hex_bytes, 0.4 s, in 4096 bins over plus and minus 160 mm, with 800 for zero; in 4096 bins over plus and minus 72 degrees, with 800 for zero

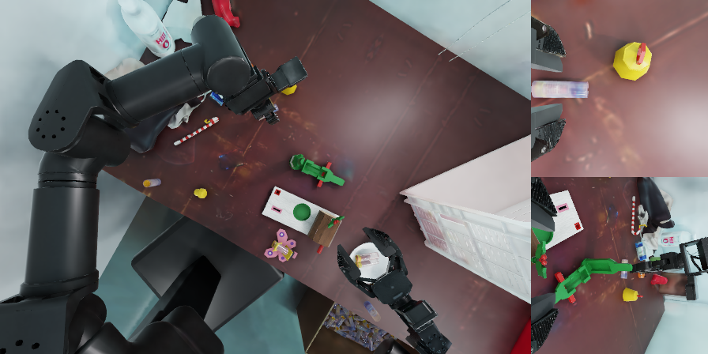R 221 594 -188, -50 48 72, 82 0 57, 69. L 5 719 175, 18 98 11, 49 0 -87, 38. Camera 778, 0 100 -5, 100 0 0

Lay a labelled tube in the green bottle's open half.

8008008008008008002A37AF8239807F47FB80A87B
